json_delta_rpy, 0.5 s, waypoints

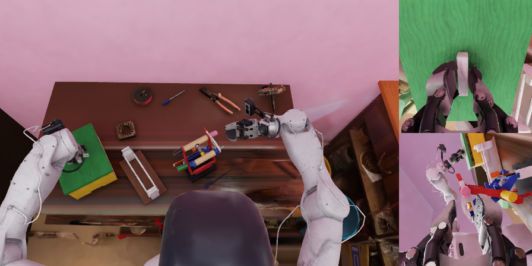R 546 -109 192, 0 99 -15, -22 -15 -96, 28. L 469 461 144, 28 18 -94, 50 -87 -2, 15. Camera 78 14 1111, 45 -2 -90, -1 -100 1

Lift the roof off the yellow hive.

{"right": {"position": {"x": 0.2, "y": 0.1, "z": -0.1}}, "left": {"position": {"x": 60.4, "y": -118.8, "z": 156.5}, "rotation": {"roll": -0.3, "pitch": -0.9, "yaw": -2.7}, "grip": 0.00}}
